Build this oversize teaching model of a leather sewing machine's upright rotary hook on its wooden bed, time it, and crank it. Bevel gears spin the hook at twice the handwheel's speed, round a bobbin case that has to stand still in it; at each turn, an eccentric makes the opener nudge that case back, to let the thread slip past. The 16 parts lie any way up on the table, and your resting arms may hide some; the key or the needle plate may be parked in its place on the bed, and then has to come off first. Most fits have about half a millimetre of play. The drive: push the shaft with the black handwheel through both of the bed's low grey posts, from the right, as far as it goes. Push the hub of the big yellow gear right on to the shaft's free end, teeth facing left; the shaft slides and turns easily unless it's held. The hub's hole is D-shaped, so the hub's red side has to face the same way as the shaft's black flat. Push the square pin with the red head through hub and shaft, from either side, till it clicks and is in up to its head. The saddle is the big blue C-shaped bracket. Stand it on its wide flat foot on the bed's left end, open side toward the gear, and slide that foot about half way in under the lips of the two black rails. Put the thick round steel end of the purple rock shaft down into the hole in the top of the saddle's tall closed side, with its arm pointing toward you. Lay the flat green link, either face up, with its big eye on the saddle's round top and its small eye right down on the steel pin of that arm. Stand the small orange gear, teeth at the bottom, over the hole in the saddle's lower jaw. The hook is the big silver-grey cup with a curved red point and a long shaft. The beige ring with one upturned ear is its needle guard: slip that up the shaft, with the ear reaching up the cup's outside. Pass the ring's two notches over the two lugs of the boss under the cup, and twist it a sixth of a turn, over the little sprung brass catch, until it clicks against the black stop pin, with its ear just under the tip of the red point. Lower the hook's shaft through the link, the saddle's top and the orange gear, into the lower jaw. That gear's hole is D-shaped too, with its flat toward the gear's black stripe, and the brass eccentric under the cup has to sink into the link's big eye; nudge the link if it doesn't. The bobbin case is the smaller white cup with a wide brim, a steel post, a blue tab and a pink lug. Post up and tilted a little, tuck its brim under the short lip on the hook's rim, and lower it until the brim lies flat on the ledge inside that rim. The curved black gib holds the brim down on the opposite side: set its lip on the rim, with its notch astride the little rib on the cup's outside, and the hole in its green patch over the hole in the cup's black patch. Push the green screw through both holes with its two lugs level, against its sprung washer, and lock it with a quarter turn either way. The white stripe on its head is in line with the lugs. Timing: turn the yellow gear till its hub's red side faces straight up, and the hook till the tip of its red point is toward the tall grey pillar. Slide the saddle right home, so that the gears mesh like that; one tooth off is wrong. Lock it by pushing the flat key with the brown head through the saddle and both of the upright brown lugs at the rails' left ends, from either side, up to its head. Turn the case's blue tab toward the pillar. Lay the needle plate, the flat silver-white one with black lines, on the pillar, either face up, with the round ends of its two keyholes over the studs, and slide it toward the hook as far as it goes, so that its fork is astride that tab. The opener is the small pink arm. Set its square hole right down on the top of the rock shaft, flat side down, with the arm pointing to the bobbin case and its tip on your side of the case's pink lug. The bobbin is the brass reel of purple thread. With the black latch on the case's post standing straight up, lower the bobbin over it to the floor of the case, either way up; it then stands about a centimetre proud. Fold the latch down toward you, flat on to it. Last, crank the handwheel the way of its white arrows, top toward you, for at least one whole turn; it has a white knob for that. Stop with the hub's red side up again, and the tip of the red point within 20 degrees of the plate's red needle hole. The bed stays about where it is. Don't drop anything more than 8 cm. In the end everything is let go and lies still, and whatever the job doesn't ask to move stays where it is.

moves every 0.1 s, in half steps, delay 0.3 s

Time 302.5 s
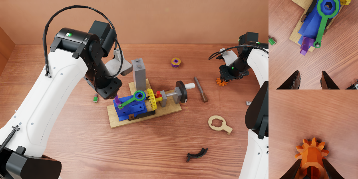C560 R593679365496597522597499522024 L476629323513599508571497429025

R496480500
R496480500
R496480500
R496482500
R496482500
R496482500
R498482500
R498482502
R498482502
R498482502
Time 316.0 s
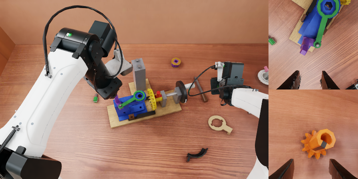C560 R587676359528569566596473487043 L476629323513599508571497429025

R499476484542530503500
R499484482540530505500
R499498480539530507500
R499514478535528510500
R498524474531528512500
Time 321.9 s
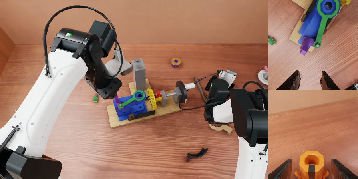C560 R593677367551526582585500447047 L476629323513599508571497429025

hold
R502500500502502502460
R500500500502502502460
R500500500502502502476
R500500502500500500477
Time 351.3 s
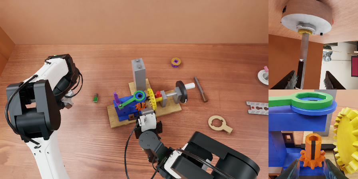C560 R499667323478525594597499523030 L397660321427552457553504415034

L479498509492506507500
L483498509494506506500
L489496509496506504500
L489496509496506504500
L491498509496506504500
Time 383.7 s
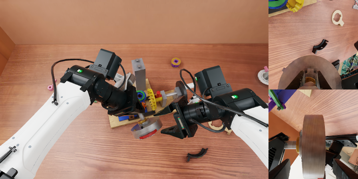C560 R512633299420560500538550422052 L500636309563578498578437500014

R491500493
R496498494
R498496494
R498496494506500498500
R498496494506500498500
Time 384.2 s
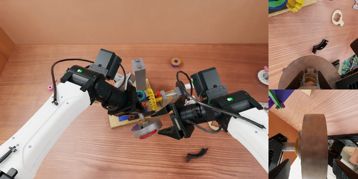C560 R510634298420560500538550422052 L500636309563578498578437500014

R500494494506498498500
R498492494506498498500
R498492496506498498500
R498492496506498498500
R498490496506498498500
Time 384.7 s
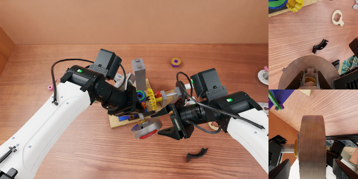C560 R510634298420560500537550422052 L500636309563578498578437500014

R498490496506498498500
R498490496506498498500
R498490496506498498500
R498490496506498498500
R498490496506498498500
R500492498
R500494500
R500494500
R500494500
R500494500
R500494500
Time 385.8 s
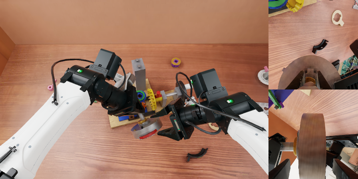C560 R510634298421561500538550422052 L500636309563578498578437500014

R500494500
R500494502
R498494502
R498496502
R498494502
R498494502
R498494502
R498494504502500500460
R500494504502500500460
R500494504502500500470
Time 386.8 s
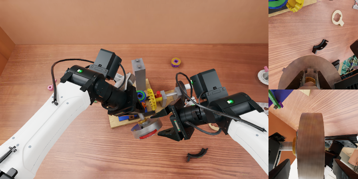C560 R510634297421561500539550423052 L500636309563578498578437500014

R500496502502500500476
R500496504502500500475
R500496502502500500475
R500496502
R500496502
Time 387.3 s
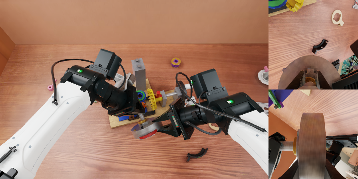C560 R510634297421561500539550423026 L500636309563577497578437500014

R500496502
R500496502
R500496502
R500496502
R500496502
R500496502
R500496504
R498498504
R498498504
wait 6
L498502500500500502516
L500502500500500502516
L498504500500500502513
R494492496498498506490 L496512496
R492488495499498508490 L494514496
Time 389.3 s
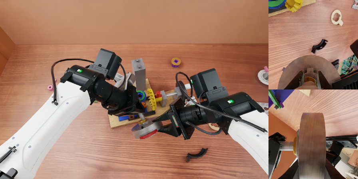C560 R511634298423564502539550423026 L501634310564577498577436500028

R492488495499496508490 L494514496
R492488495497496508490 L494514496
R492488495499498508490 L494514496
R492488495499498508490 L494514496
R492490495497498508490 L494514496
R492488495497498508490 L494514496
R492488495497498508490 L494514496
R492490495499498508490 L494514498
R492488495499498508490 L494512498
R494490494497498508490 L494512496
R494490494497498508490 L496510496
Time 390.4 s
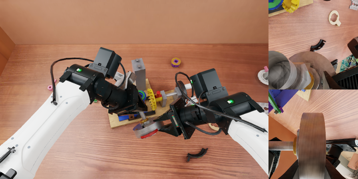C560 R511635298423564502540550423026 L501634310564577498577436500028

R494490494497498508490 L496510496
R494490494497498508490 L496510496
R494490494497498508490 L496510496
R494490494497498508490 L496510496
R494490494497498508490 L496510496
R496492496498498506490 L498510496
R498494498 L498510496
R498496500 L498506496
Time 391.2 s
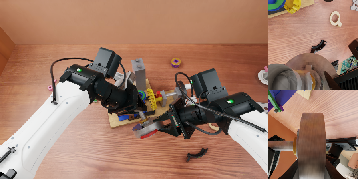C560 R510634298422563501539550423026 L501634310564577499577436500028

L498506496
L500504498
L500504498
L500504498
L498504498
L498504498
L500504498
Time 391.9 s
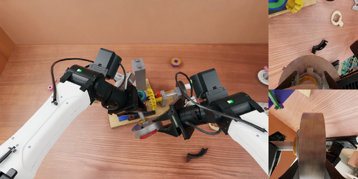C560 R510634298422562501539551423026 L500635310563578498578437500028

L500504498
L500504498
L478482499
L458458501498498500500
L466456508
L473442520520506495500
R504504502 L471440514528512494500
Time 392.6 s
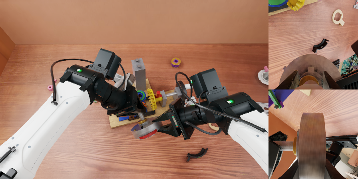C560 R509633297421561500539551423026 L497635307561579494579439504028

R509494515514496499490 L475440512540520493500
R514484529528490502490 L481446511550524495500
R515476539542484503490 L490454507554528496500
R513474541548478505490 L494466504552530499500
R511474537550474505490 L494480500548528501500
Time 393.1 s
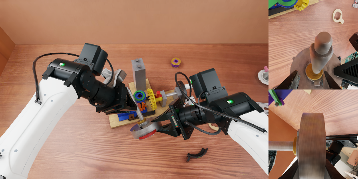C560 R510632299420560502540555426026 L492628309563578501578437492028

R511472537553474507490 L494488498546528503500
R510470535554474504490 L494488496548528503500
R512468535554474504490 L496486496548528503500
R512468533554474504490 L496488496548528505500
R512470535554474502490 L496488496548528505500
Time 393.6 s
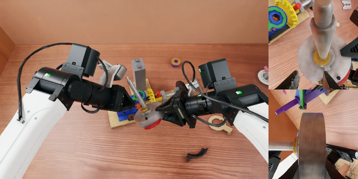C560 R513627307418557510545574450026 L492623310565574515573444460028

R514470533556474502490 L496490496549528507500
R514468533556474502490 L498490496549526507500
R516468531556474500490 L498490496549526509500
R516468531556476500490 L498490494547526511500
R516468531556476498490 L500490494549526511505
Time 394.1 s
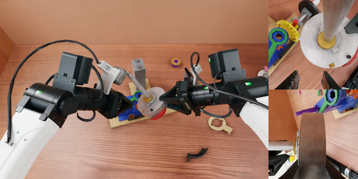C560 R516621314416552516549585482026 L491620311568568528565462435028

R516470529556476498490 L502490494549526511505
R518470531558478496490 L502490494549524511500
R520470529556478496490 L502490494549524513500
R520470529556478496490 L500492494549522513500
R520470527556478494490 L500492494549520513500
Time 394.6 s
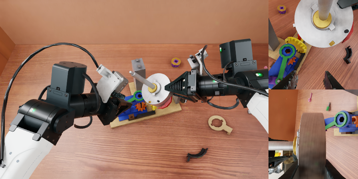C560 R520616320415547523551584517026 L490618311569561539556488418033

R518474523556480492490 L500492494549520515500
R518474523556480492490 L502492494547520515500
R516476523556480492490 L502492494549518517505
R514478523555480490490 L502494494549518517505
R511482521555482488490 L500494494549516517500
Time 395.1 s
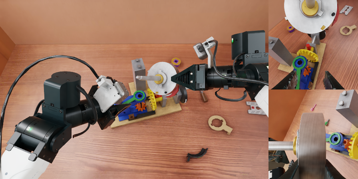C560 R525611325414543529551570549026 L490615311571551549547518413033

R511482519555482488490 L500494496549514517500
R509486517553482488490 L500494496547514517500
R507488518553484488490 L500494496547512519500
R503490516553484486490 L502494496547512519505
R503496514549484487490 L502496496549510519505
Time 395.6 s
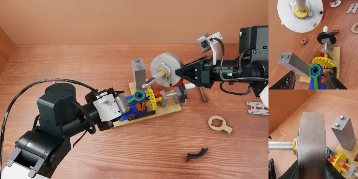C560 R527607330414538534550545574026 L490613310572538557537549421037

R499502508547486485490 L500496496549508519500
R496506506547486485490 L500498496547508519500
R494514502543486485490 L500496498547506521500
R494520498541488483490 L500496498547504521500
R492518499543488483490 L500496496547504521500
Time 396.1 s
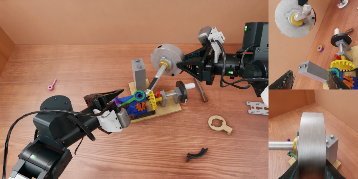C560 R528603334414532540545509589026 L489610310573524564527575440042

R492516497545488483490 L500496498549502519500
R487514493547490483490 L500496498549500519506
R483514491547490483490 L500500498547498521506
R483512487545490481490 L498500498545496521500
R483508487547492481490 L498498498545496521500
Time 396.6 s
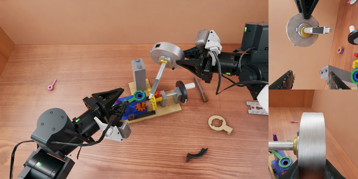C560 R527604337414527543537477590026 L490607310573508567518593468044

R483504487549494481490 L498498500545494519500
R483506487549496481490 L500498500547494519500
R483508489549496481490 L500500500545492519500
R483510491549498481490 L500502500543490519500
R483510489549500481490 L500508502529492516500
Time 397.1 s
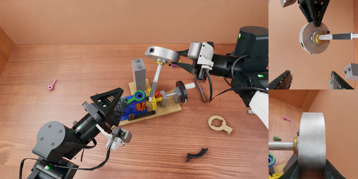C560 R523604337412521543527446580026 L489604309572491569510599502047

R483510485549502481490 L500514506513494513500
R485506481549504483490 L500512506505496508500
R485502481549504483490 L500506504
R487502483549506485490 L500506504
R487502483549508485490 L500508504
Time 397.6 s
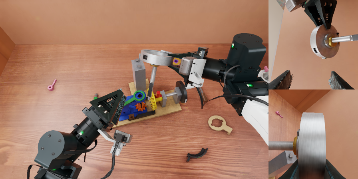C560 R519605336411514544516420558026 L489603308571483568503598522047

R489502481549510485490 L500508504
R491502481549510487490 L500508504
R493498480551512487490 L500506504
R493498480549514489490 L500506504
R495498480547514489490 L500506502
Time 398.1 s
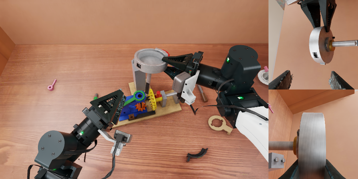C560 R515604332410505543508404528026 L489603308571483568502597522047

R497498482542516491490 L502504502
R501498488536518494490 L502504502
R503498490530518496490
R506496494526518496490
R506496494526518496490
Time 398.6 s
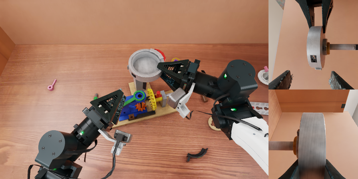C560 R511603326409496541503400497026 L489604308570483569502597522047

R506494494526520498490
R508496495520520499490
R510500503512520501490
R513500507506520502490
R513500511502518502490
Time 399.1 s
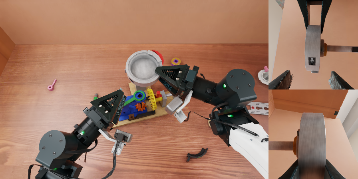C560 R510602323409492540500402481026 L489604309570484569501598522047

R511500509500518504490
R511500509500518504490
R511502509500518504490
R511502509500518504490
R513502511500518504490
